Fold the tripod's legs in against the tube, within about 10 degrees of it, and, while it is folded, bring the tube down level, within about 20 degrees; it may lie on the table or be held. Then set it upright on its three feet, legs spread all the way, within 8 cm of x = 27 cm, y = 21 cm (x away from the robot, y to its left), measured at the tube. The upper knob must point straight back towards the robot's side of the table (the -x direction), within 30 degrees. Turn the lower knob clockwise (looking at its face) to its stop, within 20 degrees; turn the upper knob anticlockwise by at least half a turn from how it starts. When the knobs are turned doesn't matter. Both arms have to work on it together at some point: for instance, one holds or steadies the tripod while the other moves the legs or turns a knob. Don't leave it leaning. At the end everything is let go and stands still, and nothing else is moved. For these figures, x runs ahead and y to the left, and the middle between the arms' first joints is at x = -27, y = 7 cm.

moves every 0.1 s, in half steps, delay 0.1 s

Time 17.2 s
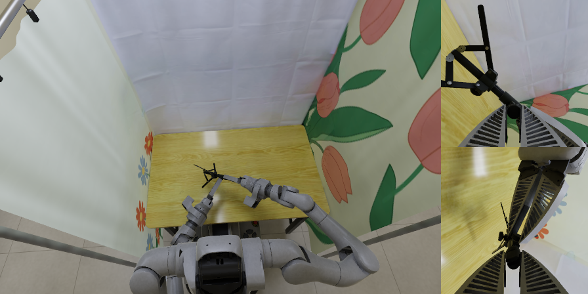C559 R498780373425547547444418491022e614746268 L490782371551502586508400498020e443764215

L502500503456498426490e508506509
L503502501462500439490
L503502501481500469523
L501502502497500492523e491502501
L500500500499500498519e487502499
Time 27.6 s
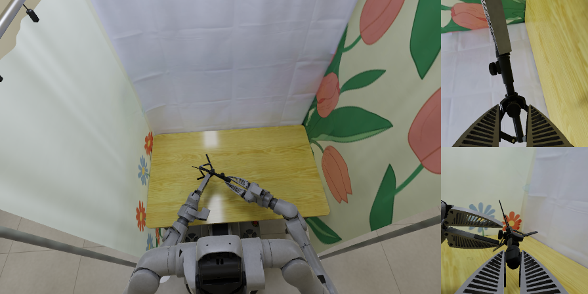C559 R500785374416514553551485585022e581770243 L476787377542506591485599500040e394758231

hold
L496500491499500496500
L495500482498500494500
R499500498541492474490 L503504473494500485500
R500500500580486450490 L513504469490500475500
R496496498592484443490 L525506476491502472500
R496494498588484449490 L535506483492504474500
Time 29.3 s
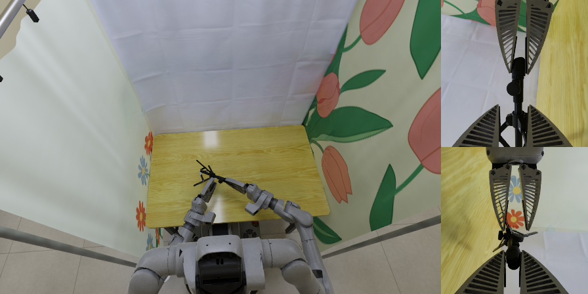C559 R499787372416516553482402500022e578774250 L484788372543502590520597488040e399761229

R497486502525494487490 L512500499498502494500
R498488501509498499490 L509500499
R499494503e491504501 L508500497
R499498503 L508498497
R501496504 L508498497
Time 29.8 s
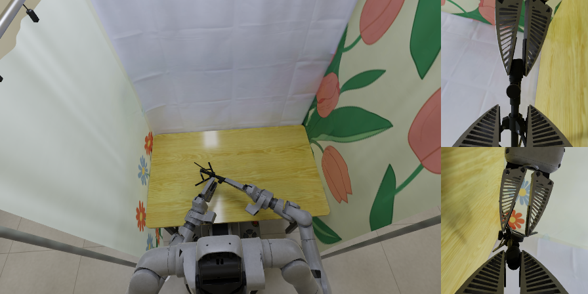C559 R499786372416514552477403489022e577775250 L485789372544502590521597487040e399761229

R502498503 L506498498
L504498499
hold
hold
hold
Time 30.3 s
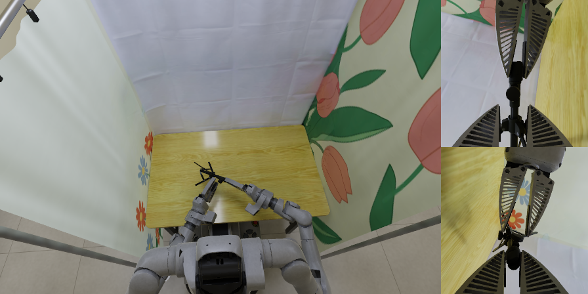C559 R499785372416514552477403488022e576775251 L486789372544502590522597487040e400763230

hold
L509500520
L521502541499502503500
L519500545
L510498539
L504500527
L500502514
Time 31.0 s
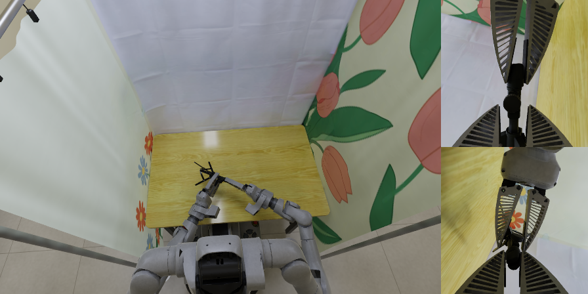C559 R499785372416514552477403488022e576775251 L490788379546502589522597487040e402767235

L497504507498498501460
L496506505497498502460
L495502503499498503480
L495502503499498503481
L495502503499498503481
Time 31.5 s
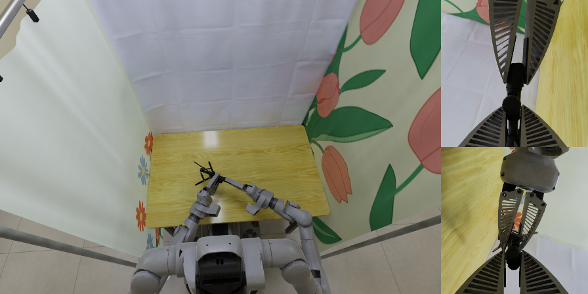C559 R499785372416514552477403488022e576775251 L491789380545503589521597486020e403768236

L495502503501498502481
R500500500500500500534 L494502502
R500500500500500500534 L494502502
R500500500500500500528 L496500501
R500500500500500500505
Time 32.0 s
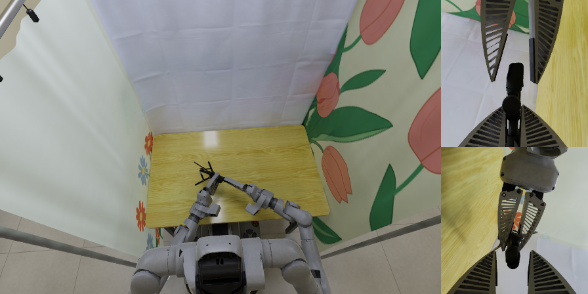C559 R499785372416514552477404488053e577775250 L490789380545503589521597486020e403768236

hold
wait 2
R520494486 L490496507
R542488473 L479494512
R547488463 L473490517495496489490
R545490459 L472488519490492478490
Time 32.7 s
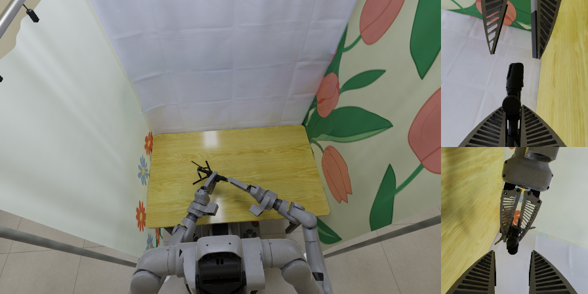C559 R506783369416514553476404487053e580772247 L485788383543503590523596486020e403768236

R545490459 L472490522488488472490
R546490461e539462468 L469492522486486469490
R538492467e538462471 L464494522486484466490
R533496474 L465494524486482466490
R520498486 L465494524488482465490
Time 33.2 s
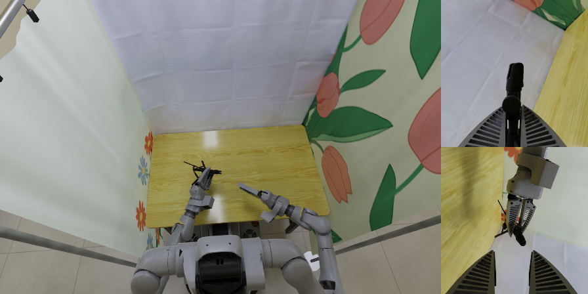C559 R516780362416514553476404487053e586766241 L478786388533503594548585480020e408770234

R504502492 L467494523489484464490
R499502496 L465496524489484464490
Re517486496 L464496525491482462490
Re518484495 L465496527492482464490
L463496528494482463490
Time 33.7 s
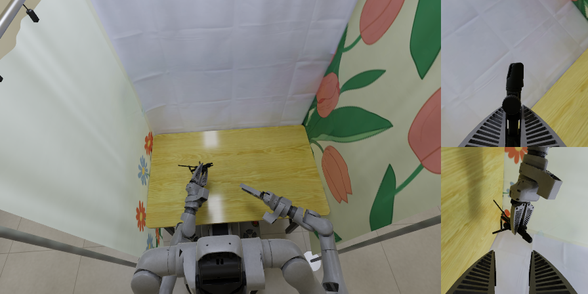C559 R518780361416514553476404488053e588764240 L469784394520504598575564483020e419773232

L463496528497482463490
L465498527497484463490
L465500527497484463490
L464500529498482462490
L466502528500482461490
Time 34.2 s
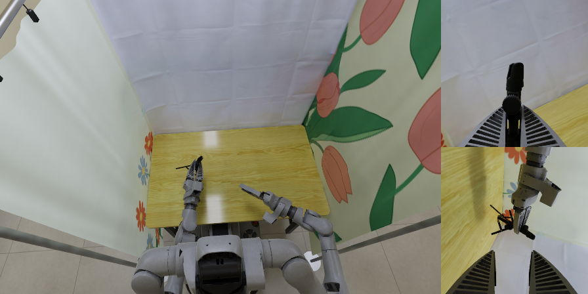C559 R518780360416514552476404488053e589763239 L460784400506504600593535493020e430776234

L466504528501482463490
L469506526504484463490
L474508523503486466490
L484504516504490478490
L491502511504494488490e488508518
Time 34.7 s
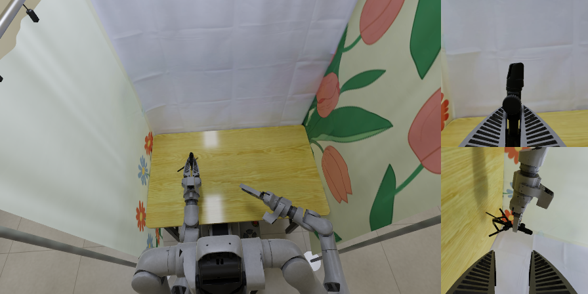C559 R518780360416514552476404488053e589763239 L452788406492504600600504508020e440778238

L492508510503498493490e475508517
Re509494499 L502508510
Re509494499 L498504508502500496490
L497502507
L499498506
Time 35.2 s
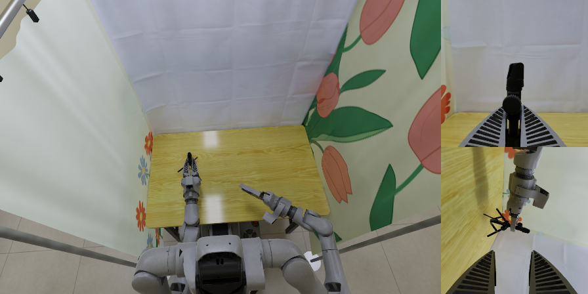C559 R518780360416514552476404488053e590762239 L450791407490504599600501510020e438779240

L501500504e484504509
L499502503e481504508
L507502503
L507500503
L507496503
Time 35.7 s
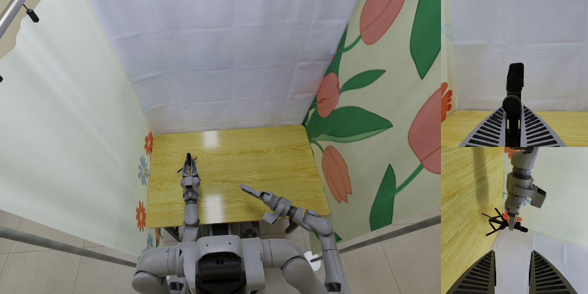C559 R518780360416514552476404488053e590762239 L449793408490504599599501510020e436779241

L505494504
L505492504
L504492502
L506492501
L506492501
L504494502
L503496501
hold
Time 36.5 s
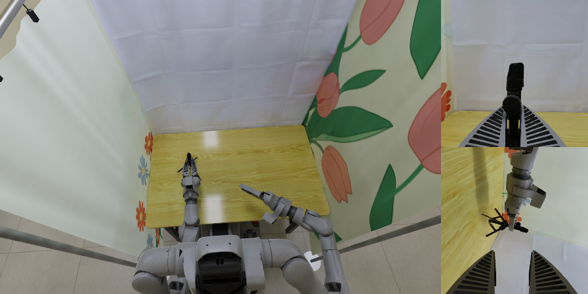C559 R518780360416514552476404488053e590762239 L449793408490504599599500510020e436780241

hold
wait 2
L500508500502500499490
L500516500503500498490
L498518501
L494512502
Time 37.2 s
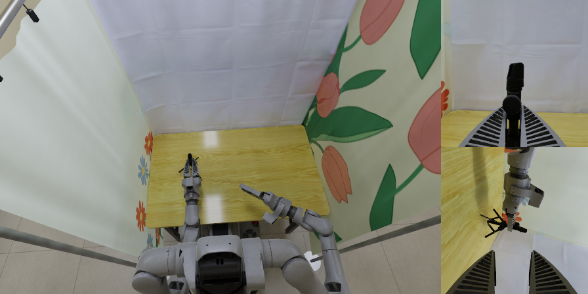C559 R518780360416514552476404488053e590762239 L451795408491502600600499509020e435780242

L491508501
L491506501
L493504500502498499536
L493502500502498499536
L493502500500498500529
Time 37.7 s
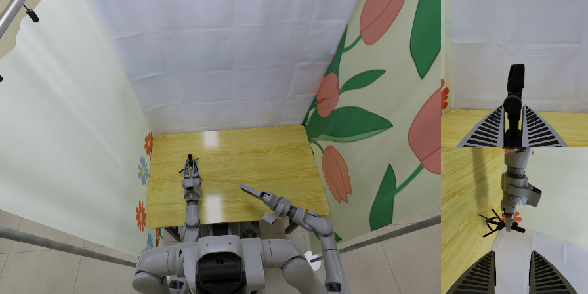C559 R518780360416514552476404488053e590762239 L450795408491501600600498509049e435780242

L493504500498498501506
L494504502
L496506501
L496504501
L501500470
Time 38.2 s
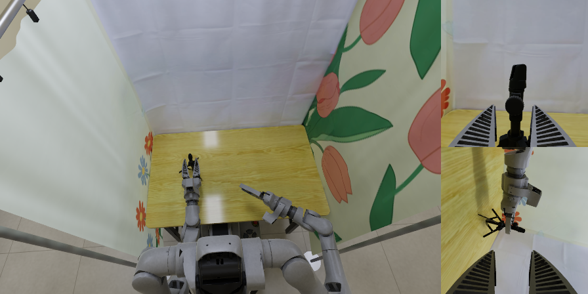C559 R518780360416514552476404488053e590762239 L450795408490501599599498510054e435780242

L505498441
L509500450
L509492450
L511478442
L509480440
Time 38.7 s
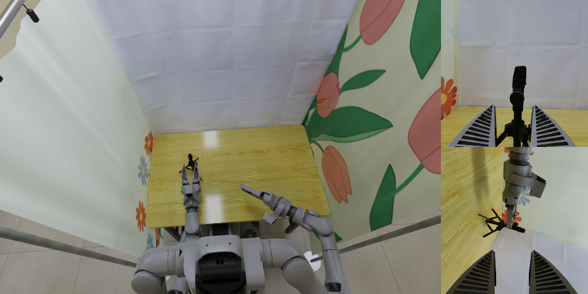C559 R518780360416514552476404488053e590762239 L450793396489502599599499511054e435775232

L509486453
L510470447
L510450437
L508468458
L505496482
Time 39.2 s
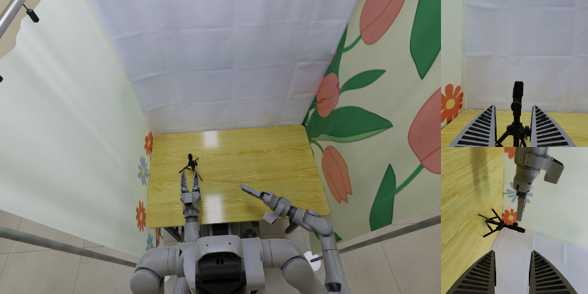C559 R518780360416514552476404488053e590762239 L451785385489501599599498511054e435769221

L504504495
L505502497
L504502499
L504502499
hold
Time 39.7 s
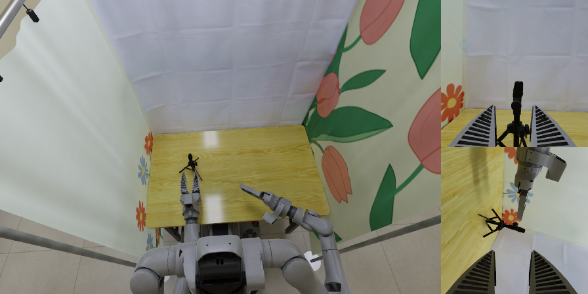C559 R518780360416514552477404488053e590762239 L451785383489502599599498511054e435767219

hold
hold
hold
hold
hold
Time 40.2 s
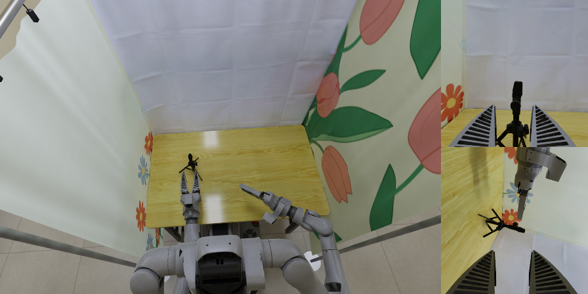C559 R518780360416514552477404488053e590762239 L452785383490502599599498510054e435767219

hold
hold
hold
hold
hold
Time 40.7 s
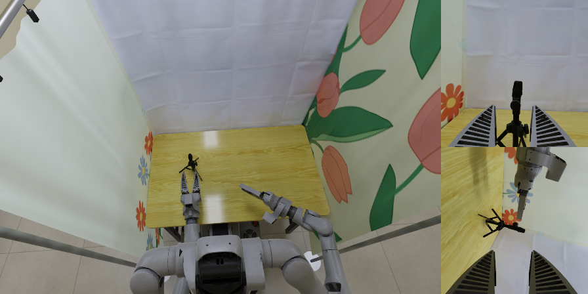C559 R518780360416514552477404488053e590762239 L452785383490502599599498510054e435767219

done
